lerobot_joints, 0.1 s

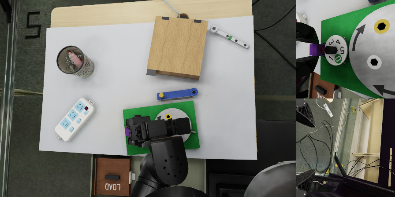R joints 8 -8 -19 -116 11 44 43, 486 -335 195, 79 22 -57, 27 -96 0, 92. L joints 40 26 -9 -117 -99 37 -83, 114 419 55, -7 47 -88, -99 -14 0, 26. Camera 147 216 865, 10 17 -98, 3 -99 -17
{"right_j1.pos": 7.6, "right_j2.pos": -7.6, "right_j3.pos": -19.0, "right_j4.pos": -116.0, "right_j5.pos": 10.8, "right_j6.pos": 44.3, "right_j7.pos": 42.5, "right_grip.pos": 100, "left_j1.pos": 40.4, "left_j2.pos": 26.1, "left_j3.pos": -9.0, "left_j4.pos": -117.2, "left_j5.pos": -98.9, "left_j6.pos": 36.9, "left_j7.pos": -82.6, "left_grip.pos": 28}

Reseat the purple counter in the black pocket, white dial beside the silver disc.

{"right_j1.pos": 7.6, "right_j2.pos": -7.6, "right_j3.pos": -19.0, "right_j4.pos": -116.0, "right_j5.pos": 10.8, "right_j6.pos": 44.3, "right_j7.pos": 42.5, "right_grip.pos": 100, "left_j1.pos": 40.3, "left_j2.pos": 25.9, "left_j3.pos": -9.3, "left_j4.pos": -117.1, "left_j5.pos": -99.1, "left_j6.pos": 37.0, "left_j7.pos": -82.6, "left_grip.pos": 46}
